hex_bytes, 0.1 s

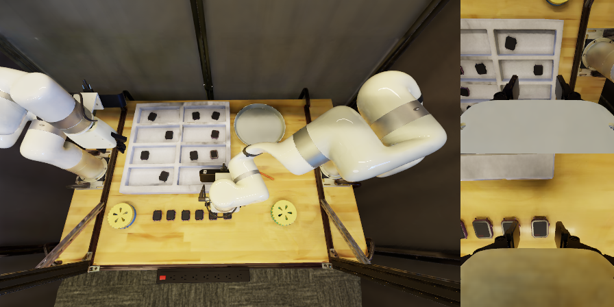R -18 814 102, 0 100 0, 100 0 1, 53. L -386 610 264, 0 100 -1, -100 0 -2, 54. Camera 886, 0 93 37, 100 0 0

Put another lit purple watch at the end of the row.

8467DE80080080080063C80080080080080080063F
